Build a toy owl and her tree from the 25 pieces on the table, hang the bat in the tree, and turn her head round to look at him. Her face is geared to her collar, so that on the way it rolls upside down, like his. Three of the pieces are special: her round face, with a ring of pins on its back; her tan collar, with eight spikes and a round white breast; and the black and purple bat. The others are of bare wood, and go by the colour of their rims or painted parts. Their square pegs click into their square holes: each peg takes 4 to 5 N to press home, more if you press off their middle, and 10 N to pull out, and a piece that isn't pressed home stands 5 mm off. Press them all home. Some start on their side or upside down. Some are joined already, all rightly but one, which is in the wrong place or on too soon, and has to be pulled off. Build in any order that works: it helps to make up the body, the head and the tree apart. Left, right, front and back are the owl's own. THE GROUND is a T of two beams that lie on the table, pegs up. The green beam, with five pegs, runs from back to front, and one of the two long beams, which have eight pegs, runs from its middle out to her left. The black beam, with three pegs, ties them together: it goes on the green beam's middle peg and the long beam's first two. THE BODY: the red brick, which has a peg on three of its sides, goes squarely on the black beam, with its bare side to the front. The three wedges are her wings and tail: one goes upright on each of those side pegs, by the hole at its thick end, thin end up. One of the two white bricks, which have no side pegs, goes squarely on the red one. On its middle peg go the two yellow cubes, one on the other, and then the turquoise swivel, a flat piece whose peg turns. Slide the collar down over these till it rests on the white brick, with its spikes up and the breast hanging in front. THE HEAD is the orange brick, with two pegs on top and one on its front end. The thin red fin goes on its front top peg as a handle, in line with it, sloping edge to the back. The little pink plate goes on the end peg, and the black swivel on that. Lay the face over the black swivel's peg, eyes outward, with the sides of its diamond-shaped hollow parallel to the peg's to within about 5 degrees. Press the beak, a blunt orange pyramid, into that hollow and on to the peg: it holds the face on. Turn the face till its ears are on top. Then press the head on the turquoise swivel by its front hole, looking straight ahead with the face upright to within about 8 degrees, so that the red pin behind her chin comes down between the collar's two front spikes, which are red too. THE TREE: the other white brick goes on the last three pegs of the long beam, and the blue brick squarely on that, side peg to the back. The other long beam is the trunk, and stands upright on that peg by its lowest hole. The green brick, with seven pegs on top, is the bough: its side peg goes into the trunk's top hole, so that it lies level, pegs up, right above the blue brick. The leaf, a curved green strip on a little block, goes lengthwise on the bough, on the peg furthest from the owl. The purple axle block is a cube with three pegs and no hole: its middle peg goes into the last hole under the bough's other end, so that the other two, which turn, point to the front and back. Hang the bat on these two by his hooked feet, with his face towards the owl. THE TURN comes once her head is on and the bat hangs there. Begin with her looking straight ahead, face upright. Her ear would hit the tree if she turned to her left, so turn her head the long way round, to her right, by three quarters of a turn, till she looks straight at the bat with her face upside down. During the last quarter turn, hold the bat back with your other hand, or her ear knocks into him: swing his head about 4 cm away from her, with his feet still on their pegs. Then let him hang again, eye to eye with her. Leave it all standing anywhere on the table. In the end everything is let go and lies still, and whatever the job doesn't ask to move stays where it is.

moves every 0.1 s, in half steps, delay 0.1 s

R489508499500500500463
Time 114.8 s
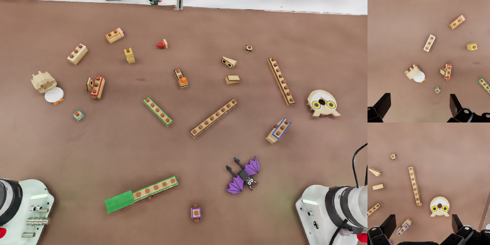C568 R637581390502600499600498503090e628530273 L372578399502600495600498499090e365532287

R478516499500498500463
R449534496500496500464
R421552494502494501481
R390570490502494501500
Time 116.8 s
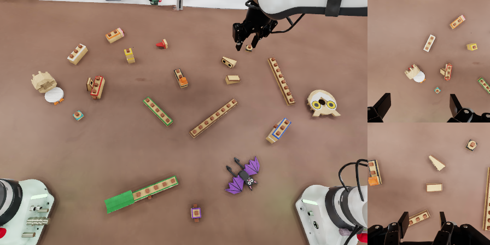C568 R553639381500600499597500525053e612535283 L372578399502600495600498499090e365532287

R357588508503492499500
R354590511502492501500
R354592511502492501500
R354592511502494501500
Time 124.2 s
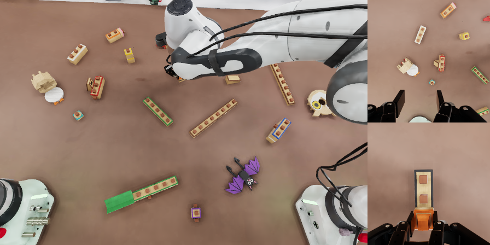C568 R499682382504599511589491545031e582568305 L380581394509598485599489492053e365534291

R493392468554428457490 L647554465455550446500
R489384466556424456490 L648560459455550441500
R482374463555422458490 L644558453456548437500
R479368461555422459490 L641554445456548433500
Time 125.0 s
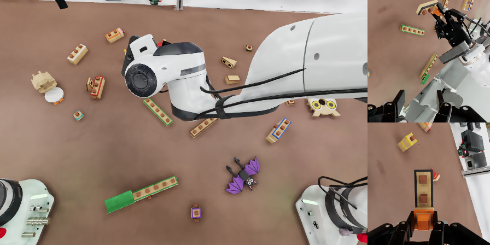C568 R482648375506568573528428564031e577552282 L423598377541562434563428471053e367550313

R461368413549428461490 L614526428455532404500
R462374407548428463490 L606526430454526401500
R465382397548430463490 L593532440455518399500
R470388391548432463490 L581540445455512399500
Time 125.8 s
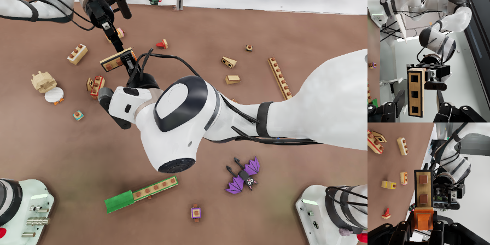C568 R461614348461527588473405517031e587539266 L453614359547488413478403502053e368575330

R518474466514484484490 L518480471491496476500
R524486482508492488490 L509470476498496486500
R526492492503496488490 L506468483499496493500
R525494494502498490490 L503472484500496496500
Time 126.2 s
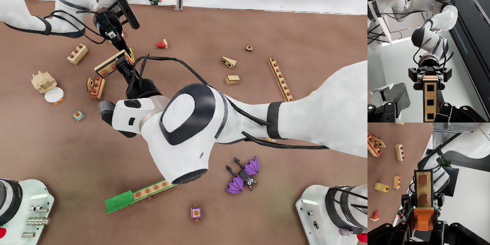C568 R460610342455523586468406508031e590537263 L456616356544477413467406507053e369579332

R524494496502498492490 L502476486500496496500
R524494496502498492490 L501478487498496495500
R522494495501498494490 L501480489498494495500
R519494498 L501480489498494495500
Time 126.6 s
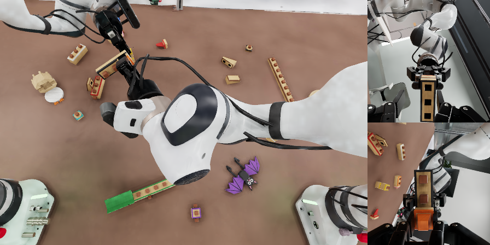C568 R461610342454523586465407507031e591536263 L456615355544478413466406507053e369578331

R513496501 L502480492500494496500
R505500503 L502484492
L503490493
R496504500 L503496493
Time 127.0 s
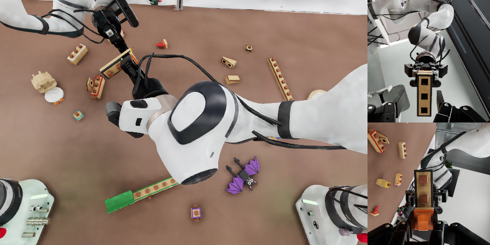C568 R463609342454524586464407507031e593535262 L456612354545476414464407507053e368576331

R494504499 L504500495
R493504501 L503504499
R495504502 L501504503
R496504503 L500504504
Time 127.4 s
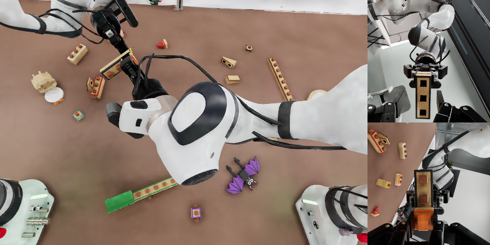C568 R463609341454524585464407507031e593535263 L456612353546477414464407506053e367574330

R496504505 L499502506
R496504503 L499502506
R495504502 L500502504
R495502502 L500502504
R495500502 L500502504
R495498502 L500502504
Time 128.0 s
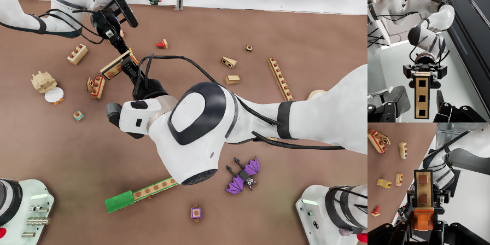C568 R463610342454524585463407507031e593535263 L456612353546477414464407506053e367574330

R495498502 L500502504
R496498503 L500502504
L500502504
L500502504
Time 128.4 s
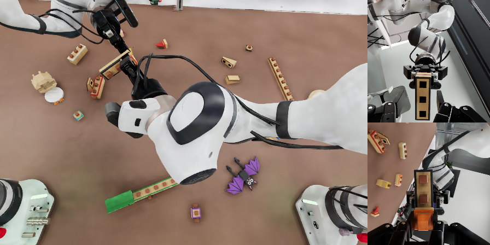C568 R463609342454524586464407507031e593535263 L456612353546477414464407506053e367574330

hold
hold
hold
L502498496
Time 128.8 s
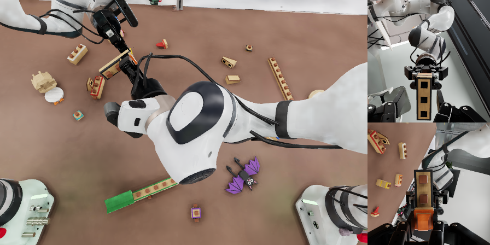C568 R462609342454524586464407507031e593535263 L456613354546477415464407506053e367575330

L500496496
L500496496
L499498497
hold
hold
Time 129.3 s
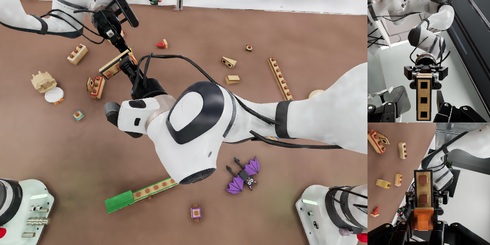C568 R463609342454524586464407507031e593535263 L456612354546476414464407506053e368575330

hold
L506494487
L511488476
L518486462
L523484451
L525484448
L525486448
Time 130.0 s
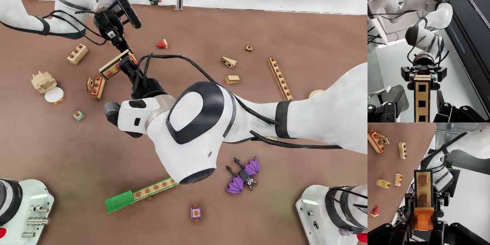C568 R463609342454524586464407507031e593535263 L458611351543475414463408508053e368574330

L520490452503496504500
L518492458505496504500
L514496467505494503500
L511498472505494503500
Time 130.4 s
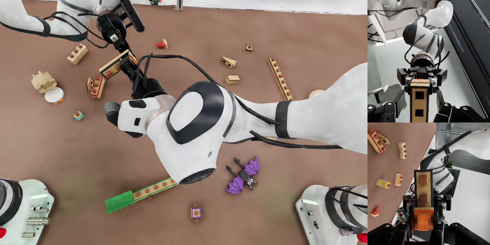C568 R463609342454524586464407507031e593535263 L461609346542474413464407510053e369571328

L508500479504492502500
L506502483504492502500
L505504485504492500500
L504504486504492500500
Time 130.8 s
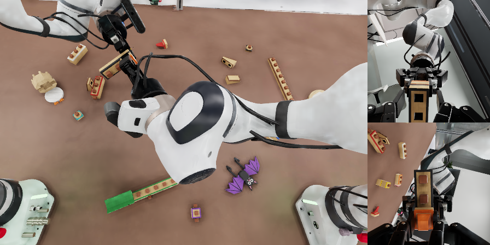C568 R463609342454524586464407507031e593535263 L461608345542474413464407510053e369570328

L504502486506494501500
L501500487504494502500
L499500488
L497502492
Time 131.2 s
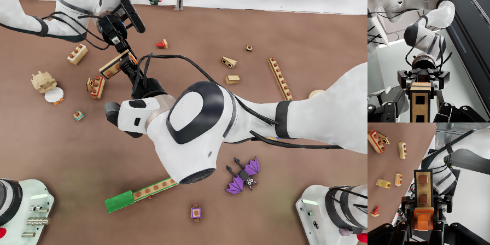C568 R463609342454524586464407507031e593535263 L462608344544476414464407507053e369568327

L495504496
L498504499
L501504503498500499460
L503502504500502500460
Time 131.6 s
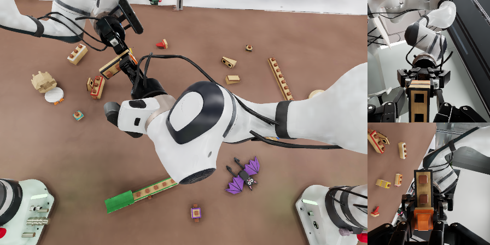C568 R463609342454524586464407507031e593535263 L462608342546477414464407506052e368565325

L503500504500502500460
L503500504500502500466
L503500504500502500468
L503500504500502500468
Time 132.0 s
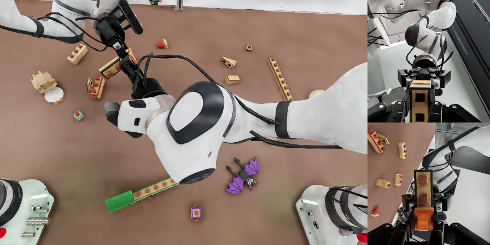C568 R463609342454524586464407507031e593535263 L462609342546477414464407506032e368565325

L503500504500502500468
hold
hold
hold
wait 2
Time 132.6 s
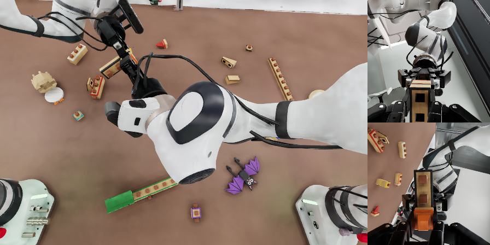C568 R463609342455524586464407507031e593535263 L462609343546477414464407506032e368565325

R497500496
R497500496
R497500496
R497500496
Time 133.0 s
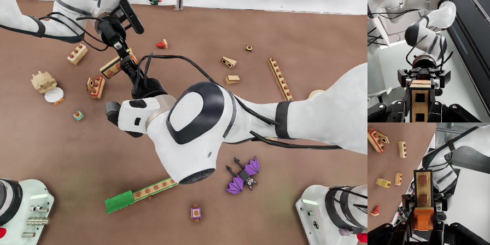C568 R463609342455524586464407507031e593535263 L462609343545477414464407506032e369566326

R497500496
R497500496
R497500496
R497500496
R497500496
R497500496
R497500496
R497500496
R497500496
R497500496
R497500496
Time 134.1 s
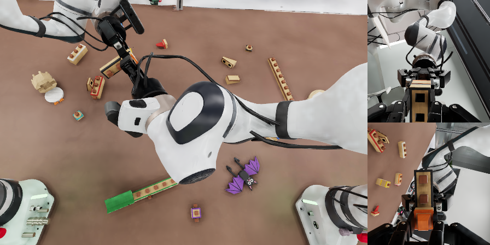C568 R463609342455524586464407507031e593535263 L462609343545476414464407507032e368566326

R499500493 L498500504
R502500492 L497502507
R501500487 L495504511500498500490
R501500485 L493504514
R500500480 L491506518500496500490
R500500476 L490506522
R501500474498496499490 L488508525502494501490
R501500470 L486508529502494501490
R501500465 L486510531502492501490
R501500461 L484512534502492501490
R500500458 L482512538502490501490
R502500454498494499490 L480514542502490501490
R502500454498494499490 L480512542502490501490
R502498454 L480512542502490501490
R501498456 L482510538502490501490
R504496473 L491508524500494500490
R514496502 L497508507
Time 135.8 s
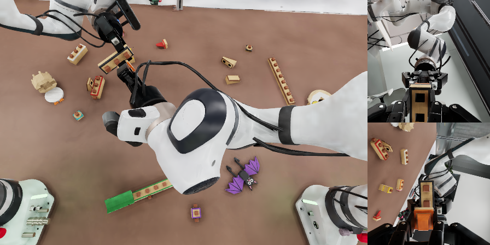C568 R461610335451525583463407507031e594535262 L460609348548477415465407505032e367568327

R520496518502506501490 L501508498
R521494521502508501490 L501506494
R516494518502506501490 L501502494
R510494511 L501500494
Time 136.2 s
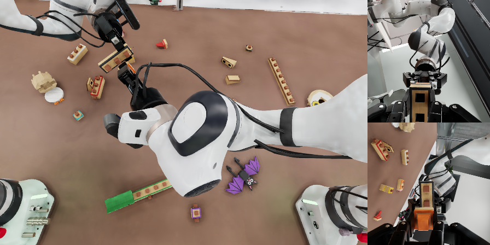C568 R462610336452525584463407507031e594534261 L459610349548477416464407505032e367569327

R505496504 L501500494
L500500496
L500500496
L500500496
